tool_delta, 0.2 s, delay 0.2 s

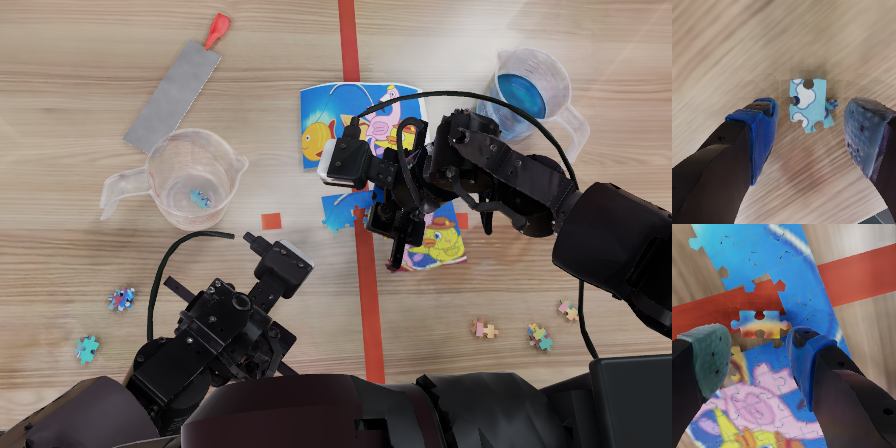R 188 837 301, -21 98 4, 21 1 98, 25. L 45 839 161, 12 98 16, 81 0 -58, 30. Camera 853, 16 93 32, 99 -17 0

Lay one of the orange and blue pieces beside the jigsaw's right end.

R471514471494500520498 L500500500500500500499
